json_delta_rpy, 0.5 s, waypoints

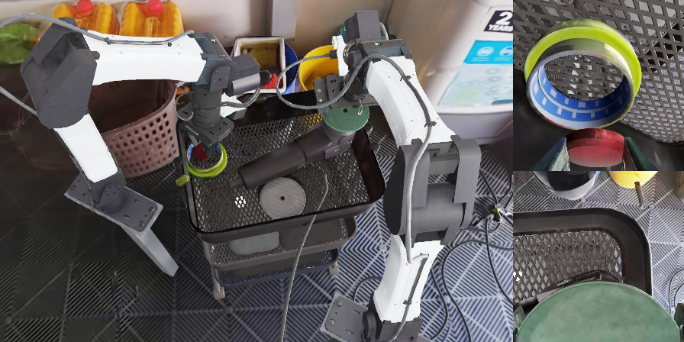R 391 -56 136, 28 20 -94, 59 -81 1, 95. L 181 173 88, -22 4 -97, -23 -97 1, 35. Camera -160 -132 885, 38 20 -90, 46 -89 0

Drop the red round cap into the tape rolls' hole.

{"right": {"position": {"x": 0.0, "y": 0.0, "z": -4.4}, "rotation": {"roll": -1.0, "pitch": 1.2, "yaw": -0.1}, "grip": 0.92}, "left": {"position": {"x": 11.2, "y": 4.9, "z": -14.8}, "rotation": {"roll": -0.3, "pitch": -2.6, "yaw": -5.2}, "grip": 0.32}}
